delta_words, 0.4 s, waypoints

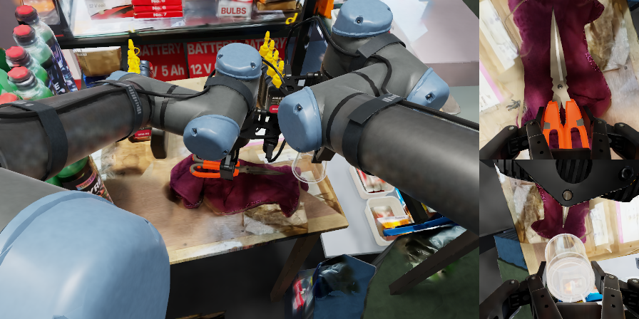R 195 587 454, 0 100 0, -2 0 100, 60. L 21 682 462, 0 100 0, -19 0 -98, 53. Camera 752, 5 81 58, 100 -6 0

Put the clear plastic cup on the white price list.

R right 0 tipaway 0 open 1 L left 2 down 27 cw 2 close 41
